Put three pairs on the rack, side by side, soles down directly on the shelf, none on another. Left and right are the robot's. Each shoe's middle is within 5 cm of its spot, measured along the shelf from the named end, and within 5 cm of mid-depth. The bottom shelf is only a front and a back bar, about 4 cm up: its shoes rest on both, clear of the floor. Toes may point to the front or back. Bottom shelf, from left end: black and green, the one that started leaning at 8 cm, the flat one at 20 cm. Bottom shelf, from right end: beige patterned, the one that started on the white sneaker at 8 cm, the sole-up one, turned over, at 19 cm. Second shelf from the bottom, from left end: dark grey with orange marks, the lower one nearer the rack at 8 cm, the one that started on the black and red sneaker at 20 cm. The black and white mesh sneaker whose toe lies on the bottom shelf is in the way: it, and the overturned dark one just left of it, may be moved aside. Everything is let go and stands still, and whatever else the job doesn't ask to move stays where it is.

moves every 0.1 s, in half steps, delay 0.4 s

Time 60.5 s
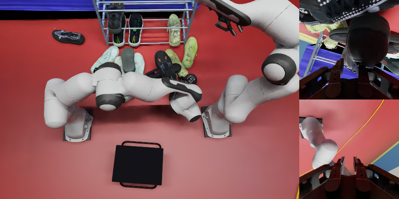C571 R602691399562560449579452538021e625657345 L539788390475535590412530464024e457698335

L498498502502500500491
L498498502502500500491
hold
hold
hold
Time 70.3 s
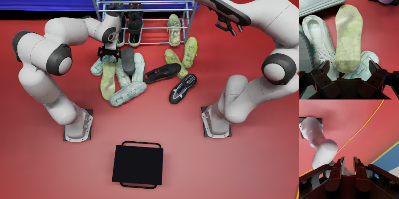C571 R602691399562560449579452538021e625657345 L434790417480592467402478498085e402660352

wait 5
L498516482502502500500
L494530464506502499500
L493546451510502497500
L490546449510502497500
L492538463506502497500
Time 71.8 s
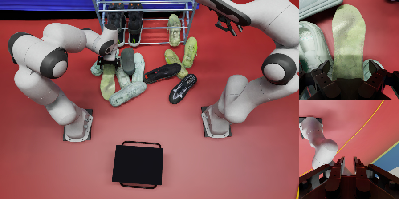C571 R602691399562560449579452538021e625657345 L432800406481594473402480500085e399659349

L495530494
L495532492
L499520494
L500508498
L502500502502500500460
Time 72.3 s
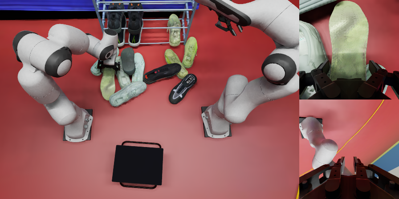C571 R602691399562560449579452538021e625657345 L431807404481594473402480500085e402660351

L500500502502500500460
L500502500502500500460
L500502498500500500460
L500502500500500500460
L500502500500500500460
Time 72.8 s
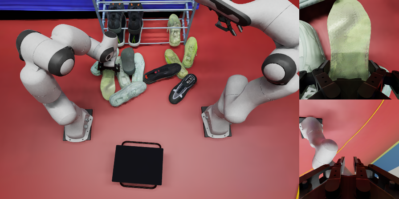C571 R602691399562560449579452538021e625657345 L431810403481594473402480500081e404661353

L500490498508502501490
L500478498516504500490
L485466508522504500490
L466460522522504500490
L455458527518504500490
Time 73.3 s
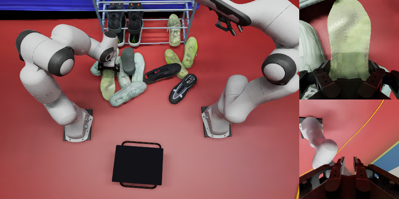C571 R602691399562560449579452538021e625657345 L431810403481595474402480500080e403660352

L458454523516502500490
L476442505510502501490
L487434491506502501490
L502430482504502502490
L504434481504504502490
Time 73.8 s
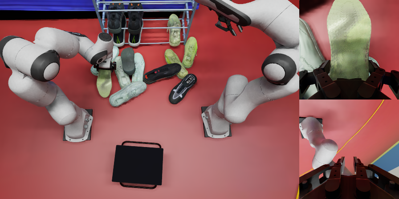C571 R602691399562560449579452538021e625657345 L425802407481598492402480500080e391657343

L536436464497516506490
L567436448489526509490
L594426441489530509490
L591418452493530509490
L560402495517520508490
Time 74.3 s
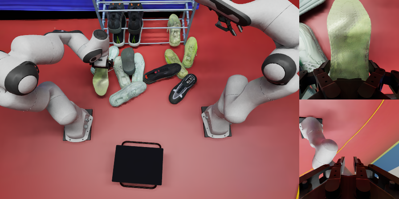C571 R602691399562560449579452538021e625657345 L424788404480598497402480501080e378655331

L541390530539512506490
R484504502501498510507 L517388563557506502490
R466506506502496518507 L504396570561500501490
R435510509502494532505 L523404562562504497490
R415512511500492540500 L545406545562510495490
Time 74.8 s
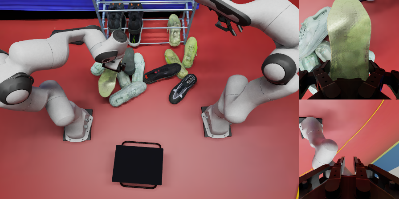C571 R602691399562560449579452538021e625657345 L445767395473596507407472525080e375656325

R389516514501496550500 L576414514559518491490
R379514515502498554500 L590422498557522490490
R374506510501508550500 L604440478549526489490
R376500504499514544500 L605448470543528491490
R373492496494524539500 L613452465539530492490
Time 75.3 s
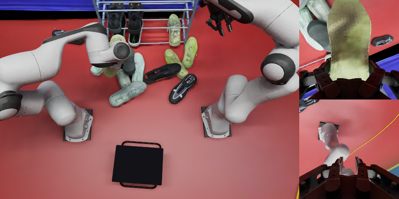C571 R587693401547574452586473542028e623657345 L454741408478579557408465514080e369658314

R374486492494532533500 L615450465539528490490
R386478488493536527500 L609452468539526490490
R396476487492536521500 L605456468537526492490
R418480487492530517500e493498489 L586462476531522493490
R430484490492526515500e497498488 L572464482525518493490
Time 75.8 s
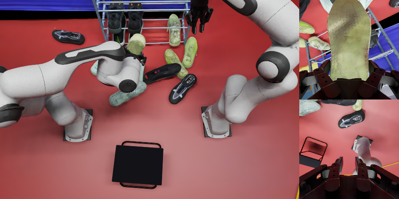C571 R554694402506586449594511531028e620657347 L482727400505550586409466525080e373658310

R453490493495520509500 L545470491517510494490
R465492494497514506500 L533476492511506495490
R485494494498506504500 L514482500508502497490
R496496496 L504486504
L499488506
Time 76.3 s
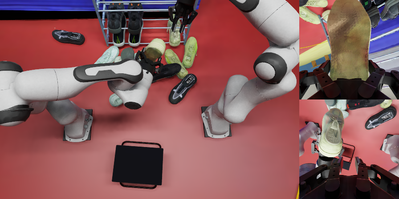C571 R531689400478581446596528503028e618656345 L505720391527526593414464535080e382657311

L500488504
L500488504
L500488504
L500492502
L500494502
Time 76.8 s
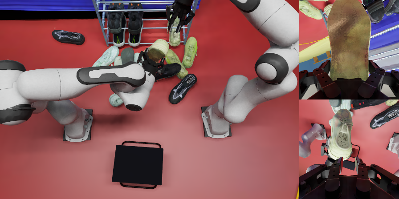C571 R528688400473580447595531498028e619656345 L508718390529522593414464536080e384657312

hold
hold
hold
hold
R494524501504502500500
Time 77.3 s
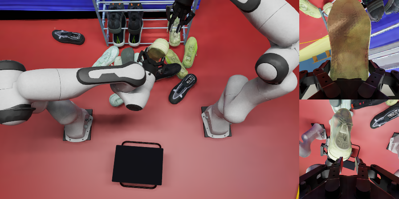C571 R528688399473580447595531499028e619656345 L508717391529521593414464535080e384657312

R490546503510504499500
R488566503514504498500
R488564503516504500500
R492550501512504499500
R493538495506502499500
R493528491
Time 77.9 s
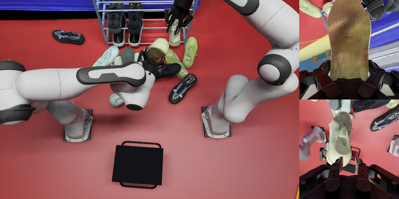C571 R527694400473582450595530498028e621656344 L508717391529521593414464535080e384657312

R493528491
R495528489
R495526489
R495524489
R493524489
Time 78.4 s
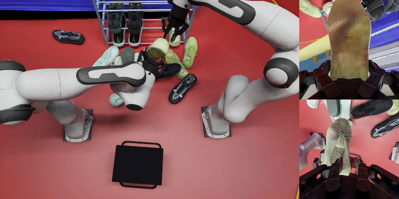C571 R524705399472585456595530498028e625657342 L508717391529521593414464535080e384657312

R491514495502500500472
R492502501502500500472
R496496502502500500476
R498498502500500500485
R504502502500500498493
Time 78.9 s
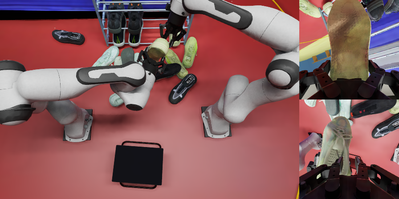C571 R522711396472585456595531498026e627657341 L508717391529521593414464535080e384657312

R504502502500500498493
R504502502500500498493
R504502502
R504502502
R504502502
R504500502
R504500502
R504500502
R504502502
R504502502
R504502502
R504502502
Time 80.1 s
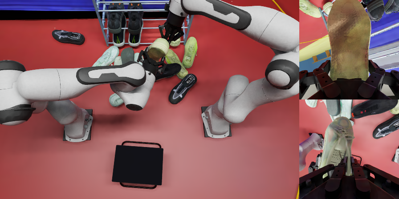C571 R521711395471585457595531498007e626657341 L508717391529521593414464535080e384657312

R504502502 L498500500500500500514
R504502502 L498500498500500500506
R504502502 L498500500500500500506
R502500504
L494496481
L490492461
L481484436
L478480424
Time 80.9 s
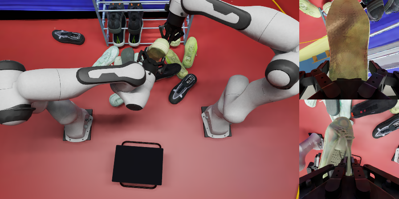C571 R521711395472585456595530498007e626657341 L508717391529521593413464535085e383657311

R503514506506498497493 L482484430
R516532514511496493493 L485488439
R539566528522494483493 L489494457
R550582537528492479493 L492498467
R555592542533492474493 L498500482
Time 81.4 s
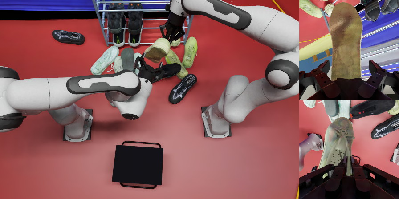C571 R522712396473586457596529499007e626657341 L504713378529520594413464535085e376659306

R549594545537490474493 L501504492
R533592547545490473493 L504504498
R517588542549488472493 L504504498
R490570535550488476493 L504504498
R471554531548490481493 L504504498
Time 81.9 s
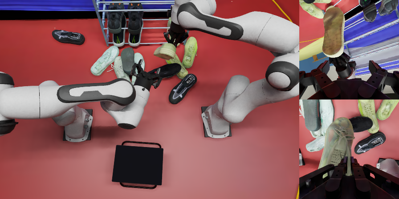C571 R533730405493597477599510510007e626657339 L502710370529520594413464534085e371660303

R456532525545490487493 L504504498
R452522519541492489493 L504502500
R455512515531494493493
R461508514527494493493
R473504511520496496493
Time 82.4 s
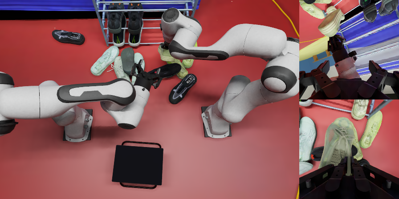C571 R533749415514597520596482519007e620656337 L502711370529521593413464535085e371660303

R479502506514496498493
R490500503506498499493
R496498502
hold
hold
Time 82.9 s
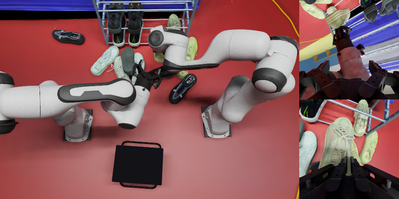C571 R524753417519588543594471519007e611655338 L502711370529521593414464535085e371660303

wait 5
R500516520502500502493
R498532540506500501493
R499558568508498501493
R497570581510498501493
R495570587510498501493
R495568587512500501493
